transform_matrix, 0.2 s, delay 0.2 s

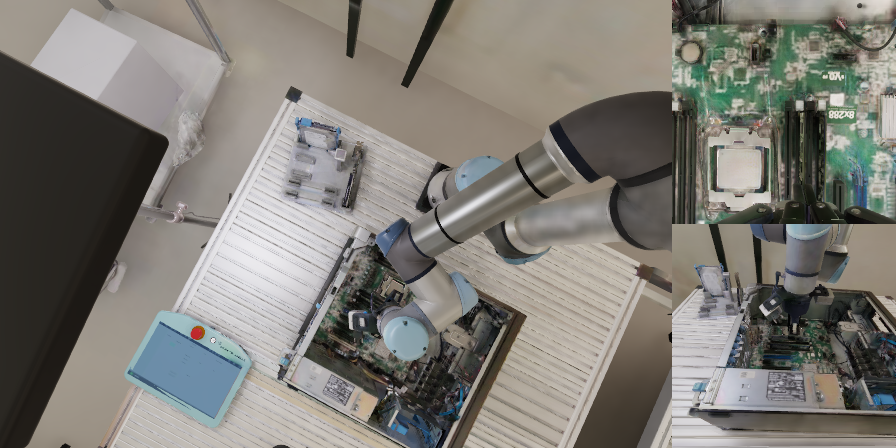R 381 -57 74, -1 0 -100, 100 -6 -1, 3. Camera 290 -248 1028, -7 -2 -100, -42 91 1
matrix: 0.058 0.998 -0.005 0.381 0.998 -0.058 0.000 -0.057 0.000 -0.005 -1.000 0.074; gripper: 0.003

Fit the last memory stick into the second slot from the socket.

matrix: 0.058 0.998 -0.003 0.381 0.998 -0.058 -0.028 -0.057 -0.028 -0.001 -1.000 0.070; gripper: 0.000
